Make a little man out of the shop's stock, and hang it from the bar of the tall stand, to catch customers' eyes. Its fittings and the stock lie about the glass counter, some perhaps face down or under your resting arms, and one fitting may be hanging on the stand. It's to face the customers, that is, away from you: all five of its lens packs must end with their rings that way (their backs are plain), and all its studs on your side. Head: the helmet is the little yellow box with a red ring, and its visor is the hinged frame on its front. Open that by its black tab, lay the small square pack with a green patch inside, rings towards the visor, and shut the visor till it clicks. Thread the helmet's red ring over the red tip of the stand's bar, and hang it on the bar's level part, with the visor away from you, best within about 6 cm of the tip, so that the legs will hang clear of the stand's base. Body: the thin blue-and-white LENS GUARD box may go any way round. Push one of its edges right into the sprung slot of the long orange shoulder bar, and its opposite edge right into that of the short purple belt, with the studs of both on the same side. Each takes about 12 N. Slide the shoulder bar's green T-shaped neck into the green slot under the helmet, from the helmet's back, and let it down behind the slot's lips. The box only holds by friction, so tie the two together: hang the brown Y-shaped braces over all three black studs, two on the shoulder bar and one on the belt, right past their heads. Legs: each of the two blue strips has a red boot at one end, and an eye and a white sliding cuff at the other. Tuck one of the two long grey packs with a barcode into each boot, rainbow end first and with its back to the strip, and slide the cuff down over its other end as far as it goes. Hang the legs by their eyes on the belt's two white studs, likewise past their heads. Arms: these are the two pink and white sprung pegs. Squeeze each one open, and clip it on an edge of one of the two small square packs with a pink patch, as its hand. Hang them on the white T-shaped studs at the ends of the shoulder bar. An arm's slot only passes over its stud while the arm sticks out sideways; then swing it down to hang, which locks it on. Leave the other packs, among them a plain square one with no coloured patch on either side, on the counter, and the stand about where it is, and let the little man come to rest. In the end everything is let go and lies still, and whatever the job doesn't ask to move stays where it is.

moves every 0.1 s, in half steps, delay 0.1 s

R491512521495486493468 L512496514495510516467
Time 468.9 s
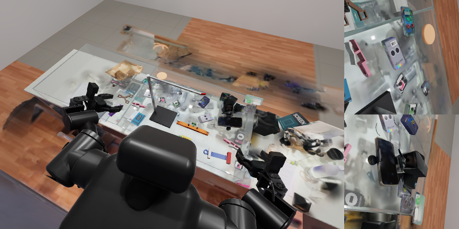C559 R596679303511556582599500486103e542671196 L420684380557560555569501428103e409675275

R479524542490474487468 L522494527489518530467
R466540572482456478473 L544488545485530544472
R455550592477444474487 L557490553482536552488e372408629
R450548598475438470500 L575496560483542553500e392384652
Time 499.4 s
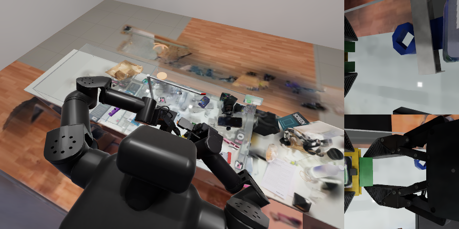C559 R516713326466593516542500591052e572664245 L509719329545587479542500591042e410620342

R500508500499500494500
R498510499498500496500
R498508499
R500506497
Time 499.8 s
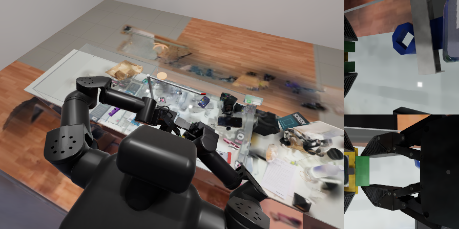C559 R516714327469594516542499591053e571663248 L509719329545587479542500591042e410620342

R499506494
R501506496
R501506496
R501506496
R501506496
R501506496
R505494494
R508480493
R518452494
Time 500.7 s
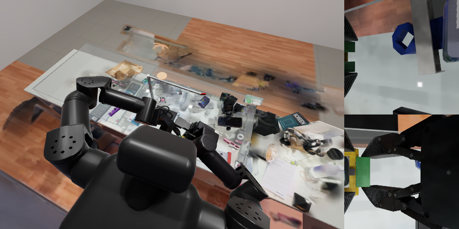C559 R516713326469594514542500591053e573662248 L509719329545587479542500591042e410620342

R525432491502498501500
R566452481497490526534 L500496500
R602478468492482552534 L500494500
R639490463484490562526 L500474500
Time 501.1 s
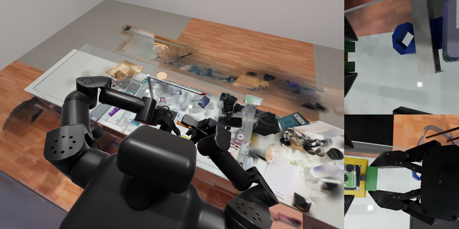C559 R525703321449586507530510595077e580659243 L509719329545587479542500591042e409620342

R638488461479492562510e551464449 L500454500
R623474467475500564500e544462489 L518438494490492487490
R614460473471508562500 L531432484480484477490
R578448485474518561500 L537436479469476465490
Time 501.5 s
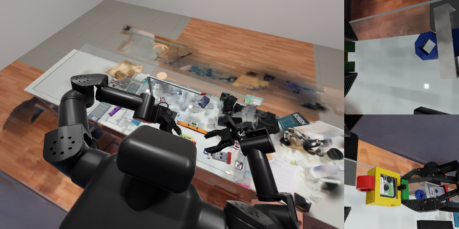C559 R548696312415552491514539591087e588655233 L512708327553581475538504592042e405619340

R552442495476526563500 L544438474461470456490
R522442505480534561500 L535448482456468455490
R507448511481540556500 L529452490455468457490
R482452519488544557500e484522444 L521460499455468457490
